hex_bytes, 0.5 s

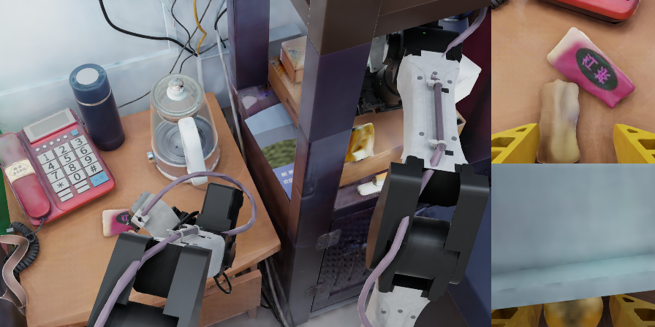R 208 719 604, -11 89 44, 98 1 22, 46. L -163 886 433, -67 61 42, 52 -3 86, 50. Camera 916, 0 83 55, 100 0 0

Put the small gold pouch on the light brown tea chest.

7FB7FE80180080080084779B7DC8958057FC7FB780
